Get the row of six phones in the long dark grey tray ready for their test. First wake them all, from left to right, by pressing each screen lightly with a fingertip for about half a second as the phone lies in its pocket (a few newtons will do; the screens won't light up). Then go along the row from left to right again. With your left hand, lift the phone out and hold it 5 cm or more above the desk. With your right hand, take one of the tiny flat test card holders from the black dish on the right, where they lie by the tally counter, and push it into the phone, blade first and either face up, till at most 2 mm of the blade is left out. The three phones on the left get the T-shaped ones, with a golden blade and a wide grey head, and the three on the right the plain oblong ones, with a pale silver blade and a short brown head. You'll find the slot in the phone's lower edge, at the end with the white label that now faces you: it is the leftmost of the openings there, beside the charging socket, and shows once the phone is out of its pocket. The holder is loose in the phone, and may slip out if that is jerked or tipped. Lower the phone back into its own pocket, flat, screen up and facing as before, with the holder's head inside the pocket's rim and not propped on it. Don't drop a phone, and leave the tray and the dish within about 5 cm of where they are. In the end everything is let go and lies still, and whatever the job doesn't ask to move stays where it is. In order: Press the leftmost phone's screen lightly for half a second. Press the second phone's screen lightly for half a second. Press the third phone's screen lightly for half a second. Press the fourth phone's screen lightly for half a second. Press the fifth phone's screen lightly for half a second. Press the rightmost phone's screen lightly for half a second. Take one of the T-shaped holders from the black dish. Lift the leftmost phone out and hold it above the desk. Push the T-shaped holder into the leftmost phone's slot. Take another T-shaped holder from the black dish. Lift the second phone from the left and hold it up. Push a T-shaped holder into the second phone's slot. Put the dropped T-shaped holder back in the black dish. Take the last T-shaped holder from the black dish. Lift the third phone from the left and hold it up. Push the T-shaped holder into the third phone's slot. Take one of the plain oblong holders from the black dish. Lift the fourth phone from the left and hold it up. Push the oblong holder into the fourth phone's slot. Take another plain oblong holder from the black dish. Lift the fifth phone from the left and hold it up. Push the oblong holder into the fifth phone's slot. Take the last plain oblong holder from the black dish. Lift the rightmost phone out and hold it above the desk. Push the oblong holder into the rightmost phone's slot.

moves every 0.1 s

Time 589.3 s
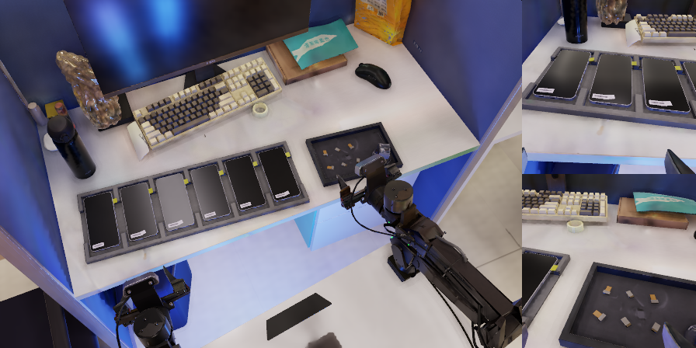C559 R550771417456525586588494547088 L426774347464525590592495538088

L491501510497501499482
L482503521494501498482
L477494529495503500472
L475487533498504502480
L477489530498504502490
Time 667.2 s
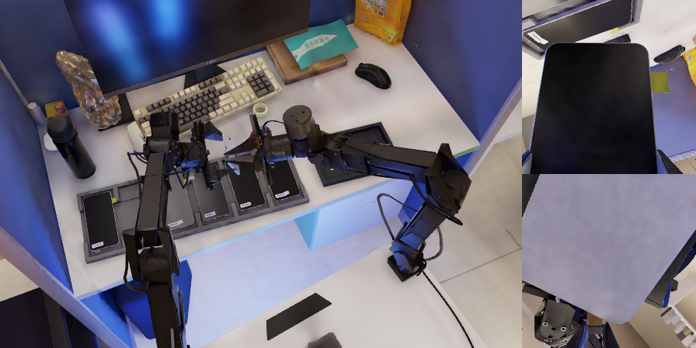C559 R472737403403524496521576438011 L475757418577554535482466592076

R497501500
R497502499
R498503499
R499503498500500500490
R500503497498497502490
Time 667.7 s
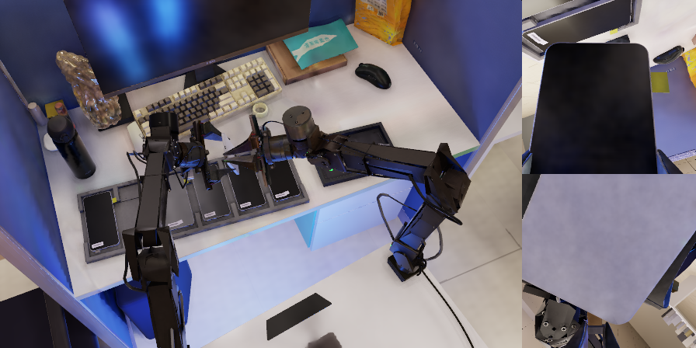C559 R471738403403523497520576438011 L475757418577554535481466592076

R502503496496494503490
R503503495492493503490
R503503495489494503490
R502502496484496502490
R501501497481497501490
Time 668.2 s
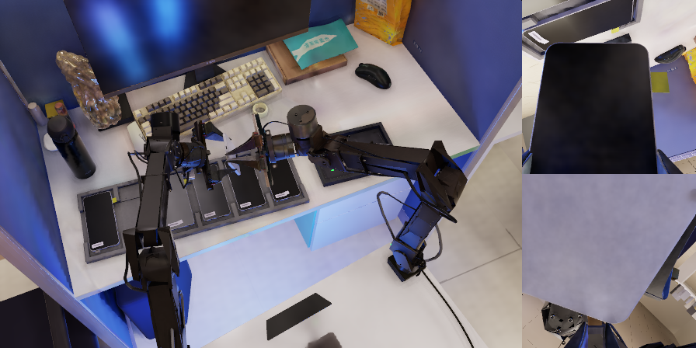C559 R472738403402515488520568429011 L475757418577554535482466592076

R500501499478499500490
R500500500477500499490
R500500501478500497490
R500501501479501497490
R499502502484501497490
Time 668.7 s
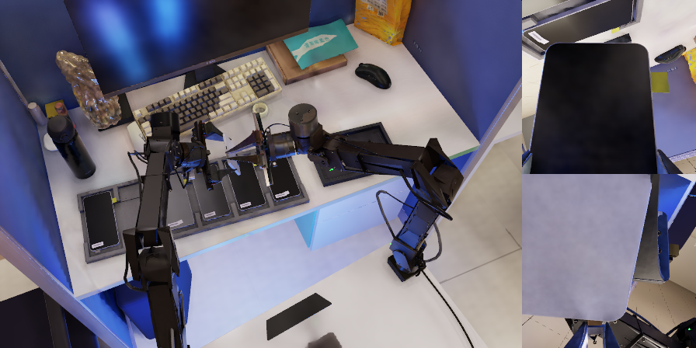C559 R472737404402512485519542411011 L475757418577554535482466592076

R499503503488501498490
R500504503493500498490
R500504504497500499490
R500502503
R499502503
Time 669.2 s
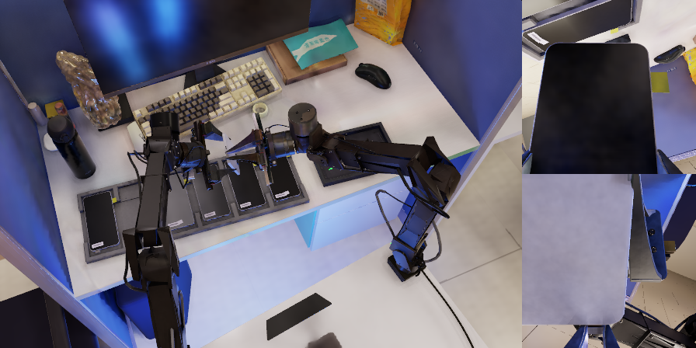C559 R472738405402512484520535408011 L475757418577554535482466592076

R499502503
R499502503
R500503503
R500502503
R500502502
R500502502
R500502502
R500502502
R500502502
R500502502
R500502502
R500502502
R500502502
R500501502
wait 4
R500500501
R500498500
R500498500500500500515
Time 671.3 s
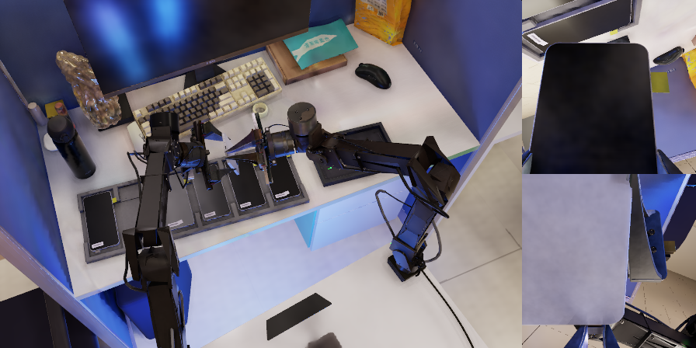C559 R472738405402512484520534408012 L475757418576554536481466592076

R500499500500500500515
R500498500500500500511
R499498501
R499498502
R500498502
R500498501
R499492499
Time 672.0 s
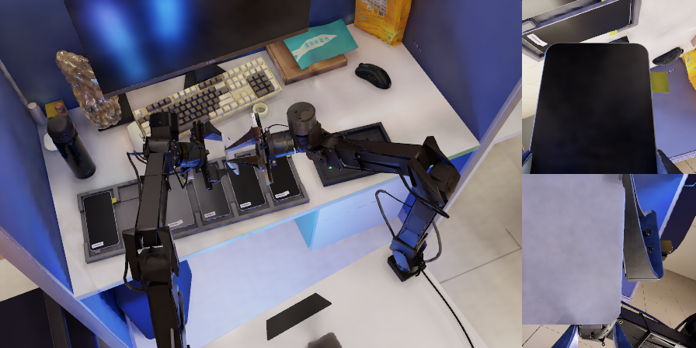C559 R472738405402513483520533408024 L475757418576554536481466592076

R499486496501502499500
R499486493
R499487488501497499500 L498501501
R498488488501496501500 L496503502500498502490
R499489488502495502500 L496503502500498502490
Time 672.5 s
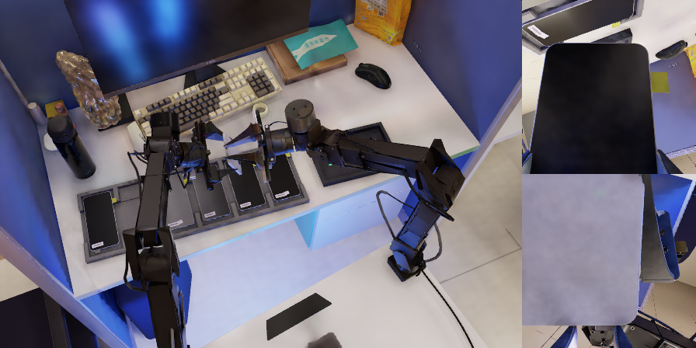C559 R472737406402518490515531406024 L476756418578552534482466592076

R499488488502494503500 L496503502
R499489488502494504500 L497503502
R500489488502494504476 L497503502
R500488487502494504476 L498503501
R500487490503495505489 L499503499
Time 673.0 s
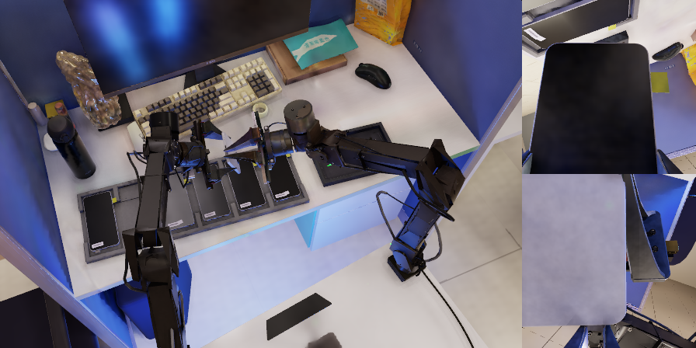C559 R471737405402519489517531406011 L475756418577552536481465592076

R500488492503495504490 L499503500
R500489493502496504490 L499504500
R500491493502496503490 L499504500
R500501498 L500502501
R500510501
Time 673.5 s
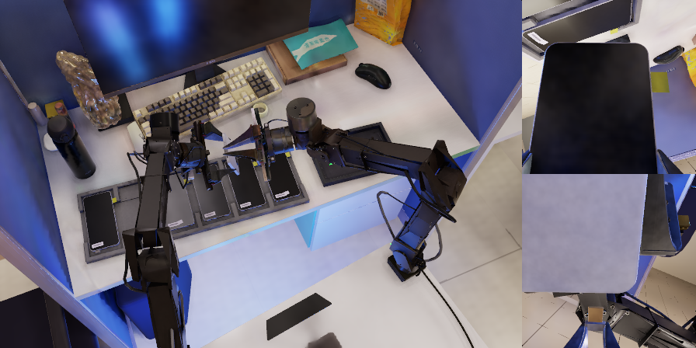C559 R471732404402514486518536408011 L475757418576554536481466592076

R501514501498499498490
R501517502498500498490
R501517502498500497490 L500498500
R500514501497500497490
R500512501497499497490
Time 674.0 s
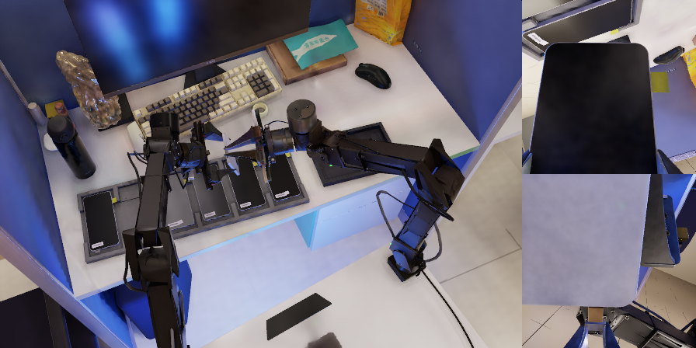C559 R472735405402514487517536408011 L475757418576554535481466592076

R500513500498499497490
R501512500498499497490
R501511500498500497490
R501511500497500497490
R500511500497500497490
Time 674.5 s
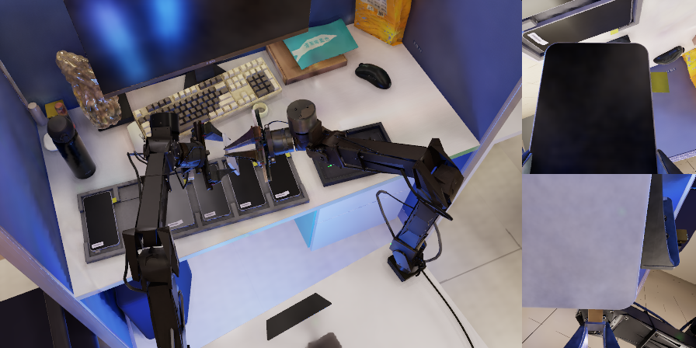C559 R472735405402513486518537409011 L475757418577554535481466592076

R500511500497500497490
R500511500497500497490
R501511500497500497490
R501511500497500496490
R501509500497500497490
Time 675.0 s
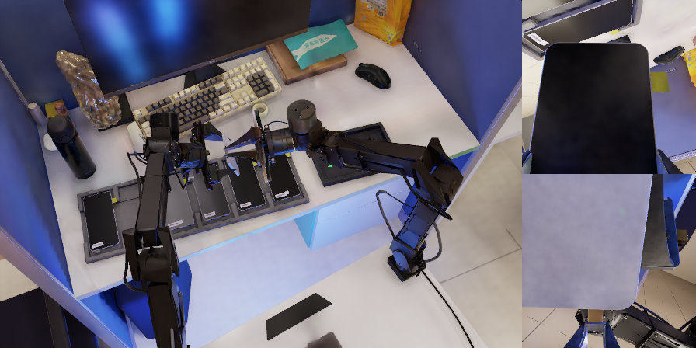C559 R471735405402513486518537409011 L475758418577554535482466592076

R501509500498500497490
R500507500498500497490 L501498500
R500507500498501497490 L501497500
R500506500 L501497500
R501506500 L501497500
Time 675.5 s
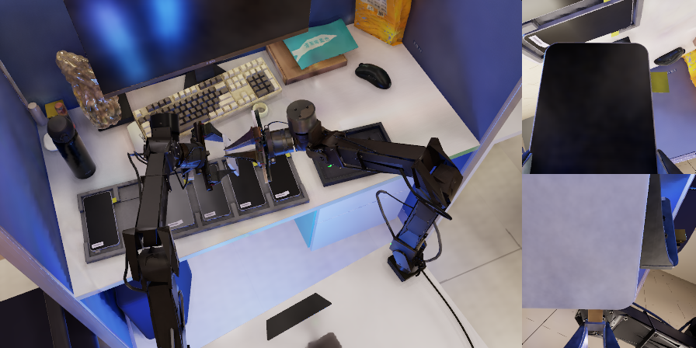C559 R472736405402513485518536408011 L475758418576554535482466592076

R500504499 L501497500
R500503499 L501497500
R500503500499500498515 L501497500
R500503500499500498515 L501498500
R500502499499500499511 L501498500
R499495500 L499502500
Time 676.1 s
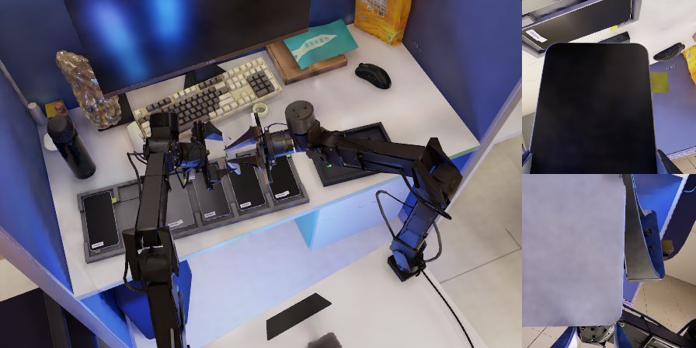C559 R472738405403516484520533408025 L475757418578552535481465592076

R499495501 L499502500
R500495501 L499502500
R499495501 L499502500
R500491500 L499502500
R500486498
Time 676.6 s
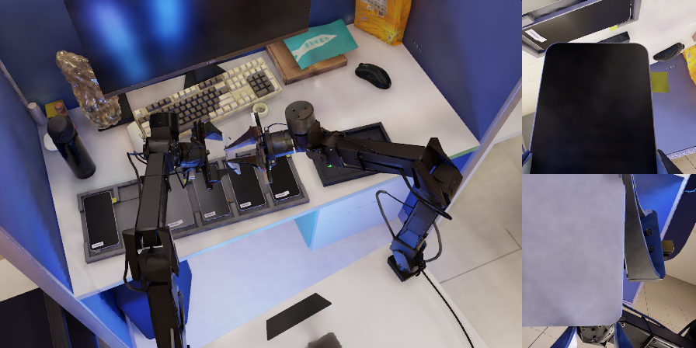C559 R472738405402517486519532407025 L475757418577552535481465592076

R500485496 L499502500
R499484495 L499502500
R498487495 L499503500
R499490496 L499503500
R500491497 L499502500
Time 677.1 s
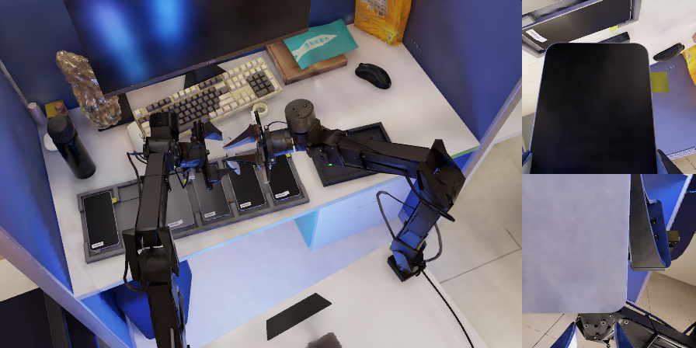C559 R471736404402517487518532407025 L475757418577553535481466592076

R500492497
R500492497502499502475
R500491497502499502475
R499493498501499502489
R500497499
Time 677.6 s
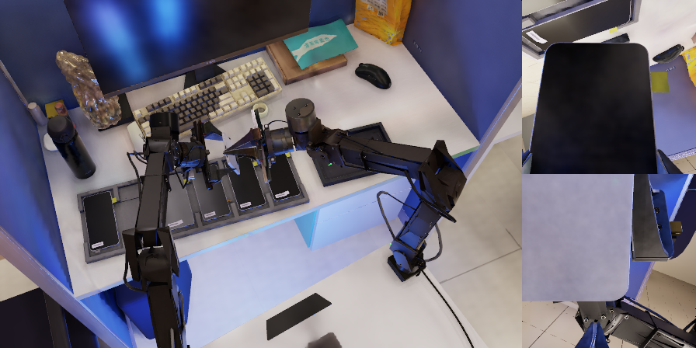C559 R471734404402516487518533407000 L475757418577553536481466592076

R500498499
R500498499
R500503501
R500506502
R501509502
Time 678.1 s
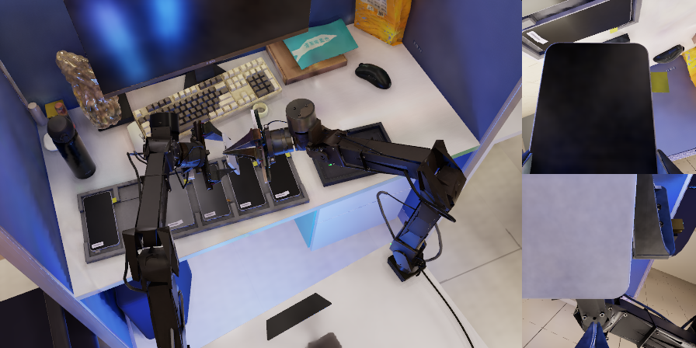C559 R471734404402515486518534408000 L475757418577553535481466592076

R501511503
R501510504
R500508503
R500507502
R501507502
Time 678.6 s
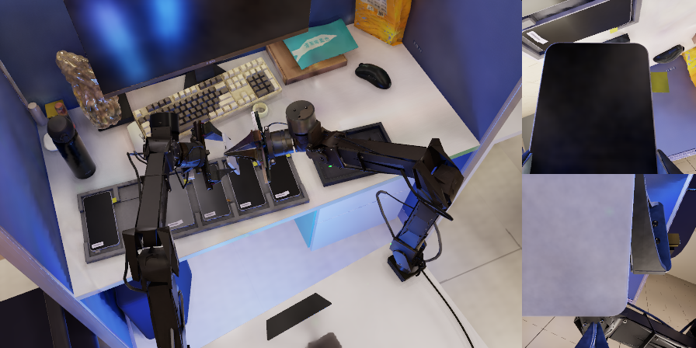C559 R472736405402515486518534408000 L475757418577553535481466592076

R501506502
R500505501
R500504501
R500504501
R500504500
R500504501
R500503501
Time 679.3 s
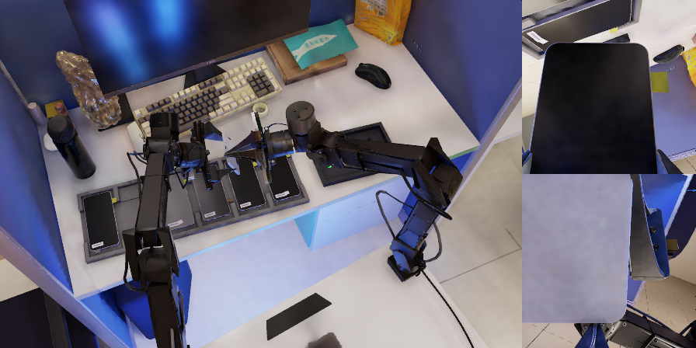C559 R472738405402515486519533408000 L475757418577553535481466592076

hold
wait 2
R513492499502499500522
R526483499504499500522
R534485502507496497515
R536496506510493493500
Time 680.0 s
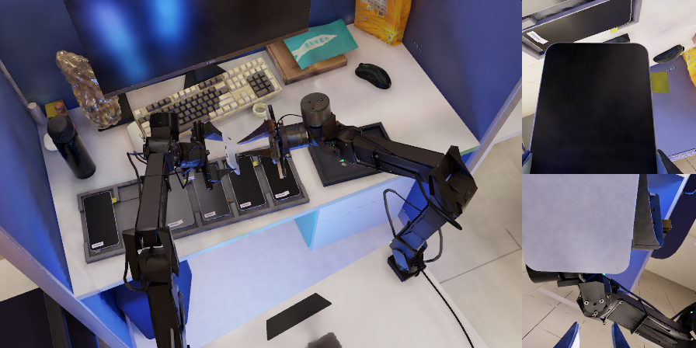C559 R481733407403518484521539411022 L475757418577553535481466592076

R529504506508494492500
R526510506510492492500
R526515509513489491500
R528521512514488489500
R528524511514487488500
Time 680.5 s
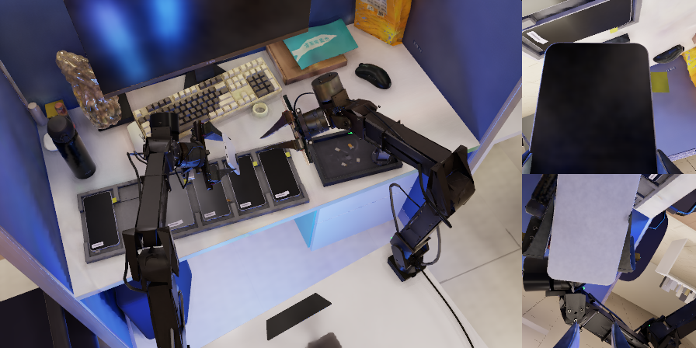C559 R494738413409536477539551423022 L475757418577553535481466592076

R528523510515486489500
R529522509515486489500
R529521509514486489500
R529521510514486489500
R529522511514486489500
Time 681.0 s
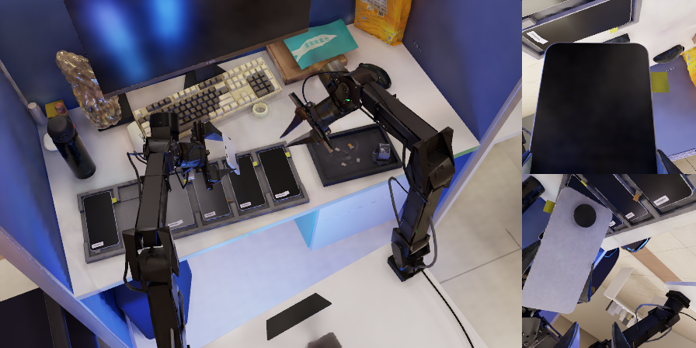C559 R507748421422556471562558446022 L475757418577553535481466592076

R530521511514486489500
R530521511513486488500
R530520511513486488500
R529520511512486488500
R529520511512486489500
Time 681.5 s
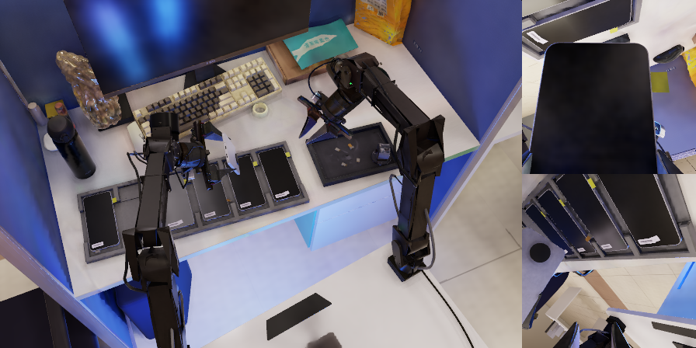C559 R519758429440575472580554474022 L475757418577553535481466592076

R530520511512485489500
R530519512512485488500
R529519513511485488500
R529519512511485488500
R530519512511485488500
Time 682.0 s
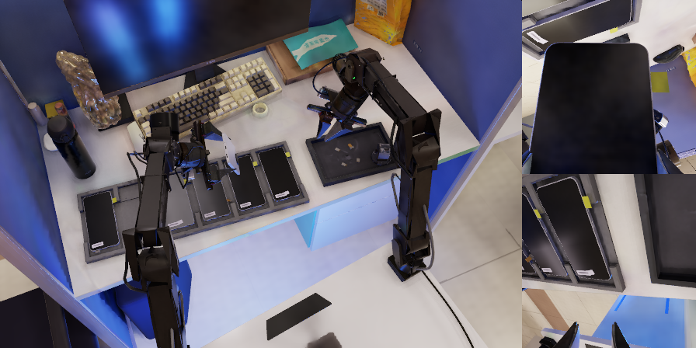C559 R532767436460589478591542503022 L475757418577553535481466592076

R530519513511485488500
R530520514511485488500
R530520514510485488500
R529519514510485487500
R529519514510485487500
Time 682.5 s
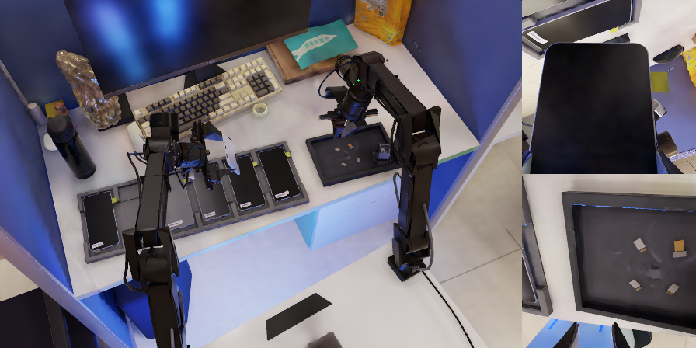C559 R545777444481597489593522531022 L475757418577553535481466592076

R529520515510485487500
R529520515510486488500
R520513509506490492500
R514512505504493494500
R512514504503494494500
